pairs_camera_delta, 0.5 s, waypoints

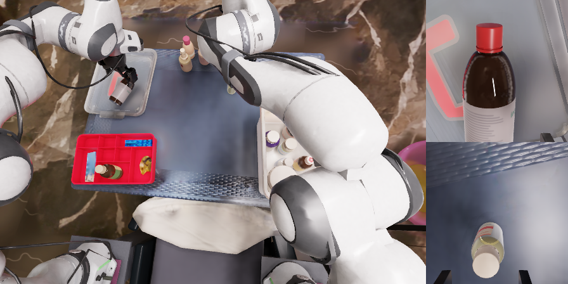R 76 -263 788, 5 25 97, 96 25 -11, 54. L -365 -244 863, -23 37 90, 87 49 2, 88. Camera 862, -4 -25 -97

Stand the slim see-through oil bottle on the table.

R: position x=+0 y=+10 z=+37 rotation rx=+0.0 ry=-0.1 rz=+0.0 grip=-1 | L: position x=-1 y=+7 z=+42 rotation rx=-7.1 ry=-3.7 rz=+0.4
